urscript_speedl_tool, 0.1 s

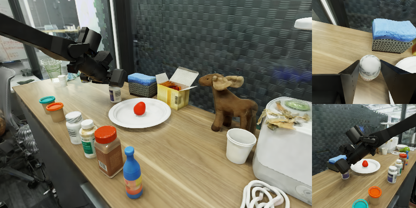R -176 228 652, 32 64 70, 91 0 -42, 35. Camera 308, 0 45 90, 100 1 0

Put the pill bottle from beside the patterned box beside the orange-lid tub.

speedl(in_tool([0.033, -0.007, -0.060, 0.00, 0.00, 0.00]), a=5)
rq_move(176)
